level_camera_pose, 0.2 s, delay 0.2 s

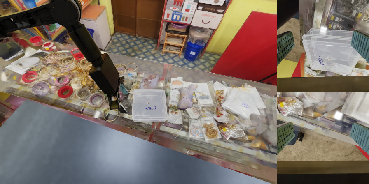R 483 372 136, 4 100 -3, 100 -4 8, 84. L -50 475 256, 34 93 -17, 3 17 99, 84. Base. Head 19 57. Camera 556, 1 84 54, 100 -1 0
R621593284504600497600496508084 L488619314534593483503517599084 B500500500 E500500

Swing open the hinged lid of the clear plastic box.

R603598302508600497591494541084
